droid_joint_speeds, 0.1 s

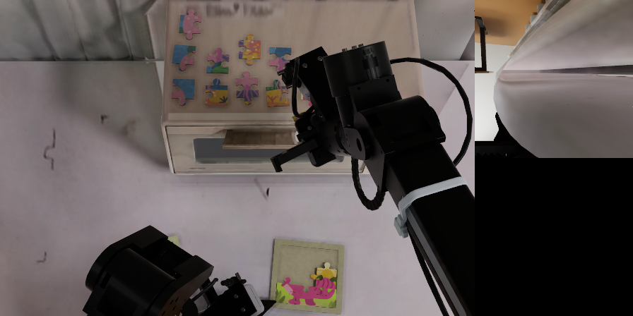R joints 15 100 87 -45 -6 -9, 422 -110 254, 44 23 -87, -44 90 1, 6. L joints -39 150 31 95 25 14, 262 -50 12, 40 -84 -37, 90 43 1, 0. Camera 7 3 1112, 41 -1 -91, -3 -100 0

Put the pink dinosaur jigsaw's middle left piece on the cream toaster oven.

[-0.01, 0.36, 0.44, -0.06, 0.13, 0.38, 1.00, -0.01, 0.01, -0.01, 0.02, -0.01, 0.00, 1.00]
